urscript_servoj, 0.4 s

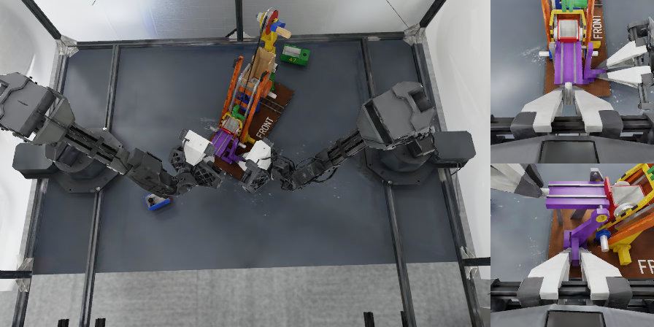R joints 17 28 31 72 -47 -36, -14 7 35, 47 73 -49, 85 -53 2, 10. L joints -25 9 32 58 59 -120, -23 96 93, 60 -37 -71, -53 -85 -1, 11. Camera -319 -13 968, 30 1 -95, -2 -100 -1
servoj([0.2907, 0.4896, 0.5458, 1.2637, -0.8229, -0.6225]) # right
rq_move(215) # right
servoj([-0.4410, 0.1630, 0.5611, 1.0205, 1.0301, -2.0960]) # left
rq_move(211) # left

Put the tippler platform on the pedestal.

servoj([0.2849, 0.4866, 0.5440, 1.2616, -0.8073, -0.6238]) # right
rq_move(255) # right
servoj([-0.4411, 0.1647, 0.5599, 1.0204, 1.0308, -2.0974]) # left
rq_move(255) # left
